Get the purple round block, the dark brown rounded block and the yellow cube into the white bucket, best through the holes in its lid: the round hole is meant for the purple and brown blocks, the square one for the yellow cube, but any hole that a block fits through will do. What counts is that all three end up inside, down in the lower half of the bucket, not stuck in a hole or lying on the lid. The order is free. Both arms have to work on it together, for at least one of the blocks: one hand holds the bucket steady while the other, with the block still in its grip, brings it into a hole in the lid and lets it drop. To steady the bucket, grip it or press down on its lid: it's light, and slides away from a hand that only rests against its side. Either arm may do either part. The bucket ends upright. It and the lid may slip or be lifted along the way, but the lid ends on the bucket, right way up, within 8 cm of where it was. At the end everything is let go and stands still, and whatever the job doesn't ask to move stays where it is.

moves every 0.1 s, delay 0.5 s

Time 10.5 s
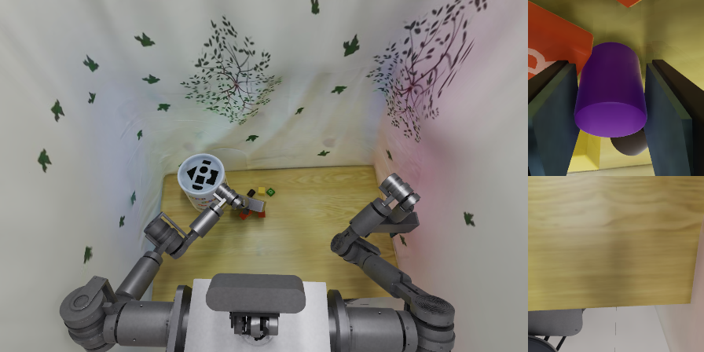C563 R599764327501600500600499499082e559736308 L481814381512590541404500529027e423743311

L502455491
L501451491
L499452490
L497452491
L496452494e493480516
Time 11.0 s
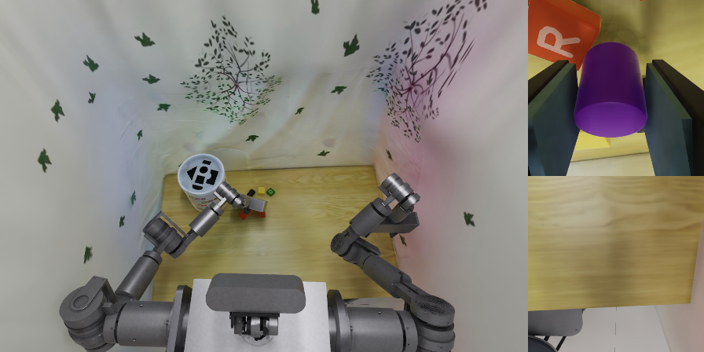C563 R599764327501600500600499499082e559736308 L483807378512591541404500529027e423743312

L491452497e491477518
L488451500
L485453504
L483454508
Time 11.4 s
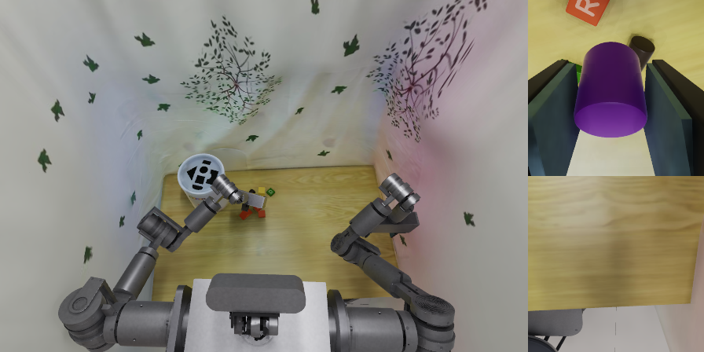C563 R599764327501600500600499499082e559736308 L482786374512591541404500529027e420738316

L484464507
L487473506
L493485503
L499496501
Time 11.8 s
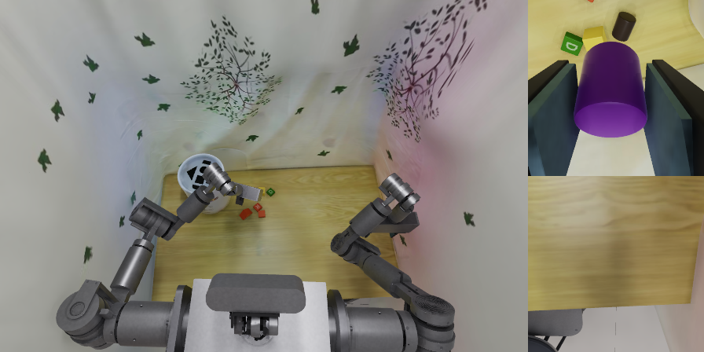C563 R599764327501600500600499499082e559736308 L478766373512591541404500529027e417729323

hold
hold
L500499502e500501499
L498495507502501499490e502505497
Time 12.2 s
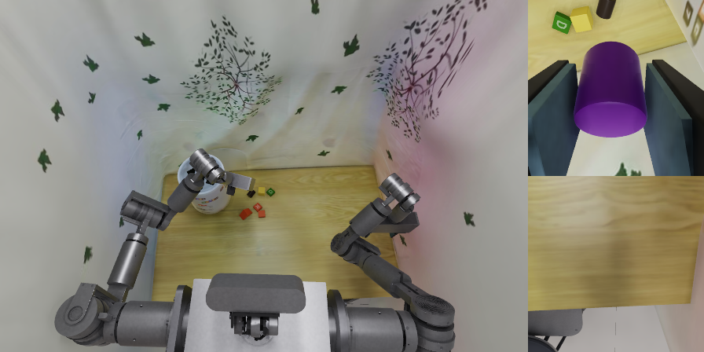C563 R599764327501600500600499499082e559736308 L472752376512590541404500528027e414722327

L495491512504502497490e503510495
L489489516504501497490e504512493
L482491519504500498490e506513491
L473494521503499498490e507515490
L464501519501497499490e506515489
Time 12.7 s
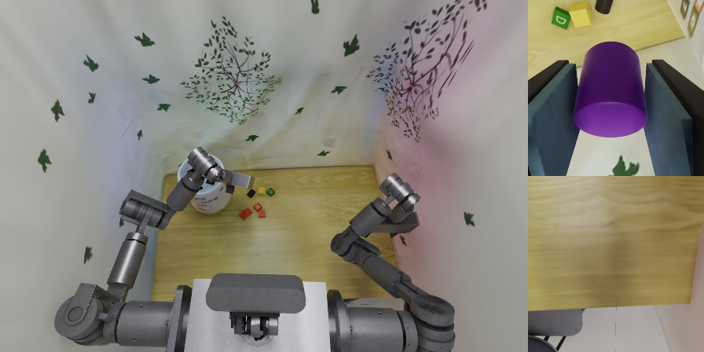C563 R599764327501600500600499499082e559736308 L471750377513590542404500529027e414721327

L458509516499496500490e505514489
L456514511497496501490e504513490
L460517505496496501490e503511491
L468516501497496501490e502509493
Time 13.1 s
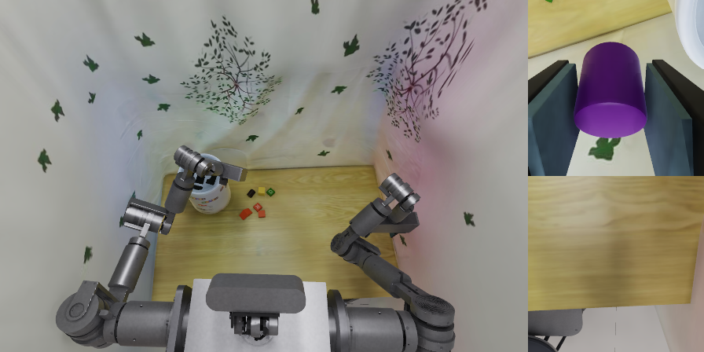C563 R599764327501600500600499499082e559736308 L465746385516587547405501531027e416726324

L482511499498498500490e501506495
L494505499e500502499
hold
hold
